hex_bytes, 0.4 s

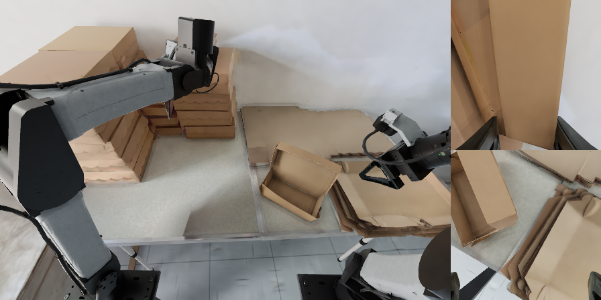R 341 361 289, -27 87 40, 84 1 54, 94. L -66 228 590, -1 22 98, 30 -93 21, 40. Camera 572, -2 72 70, 100 3 0

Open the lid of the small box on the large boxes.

8008008008008008000B28147FF8067FD807800AFD
